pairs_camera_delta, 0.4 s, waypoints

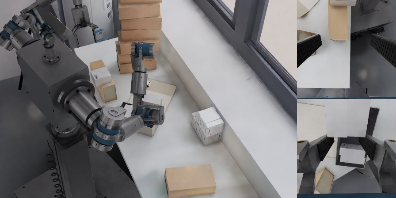R -31 11 2300, 10 67 73, -24 73 -64, 52. L -337 -297 2473, 15 87 47, -91 30 -27, 92. Camera 1840, 0 -69 -73

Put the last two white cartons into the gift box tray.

R: position x=-31 y=+22 z=-1 rotation rx=-2.0 ry=+3.1 rz=+3.8 grip=-10 | L: position x=+2 y=+6 z=-1 rotation rx=-0.1 ry=-0.2 rz=+0.5 grip=+1
